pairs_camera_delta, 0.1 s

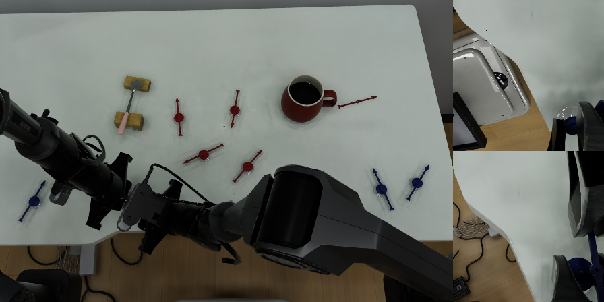R -170 122 825, -65 0 76, 38 -87 32, 22. L -202 99 813, 17 40 90, 34 -88 33, 8. Camera 855, -1 -35 -94

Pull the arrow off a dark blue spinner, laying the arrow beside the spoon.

R: position x=+0 y=+1 z=+4 rotation rx=+0.0 ry=+0.0 rz=+0.3 grip=-10 | L: position x=-10 y=-5 z=-1 rotation rx=-0.1 ry=+0.0 rz=+0.1 grip=-8
